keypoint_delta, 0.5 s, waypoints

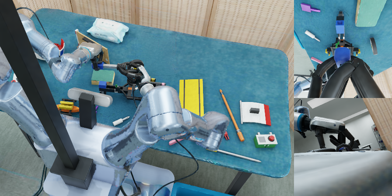R -96 883 806, -84 -45 31, 14 37 92, 27, tips -7 98 113, -25 119 141, -25 80 84, -39 82 69, -57 80 62. L -186 883 813, 50 86 -8, 11 3 99, 23, tips 25 94 113, 55 113 139, 46 80 85, 53 84 62, 67 80 48. Camera 1058, 1 80 59, 100 -1 0

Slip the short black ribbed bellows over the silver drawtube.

R480498501503511520495491471t500500501 L503501499499498474503499520t500500500i500500500
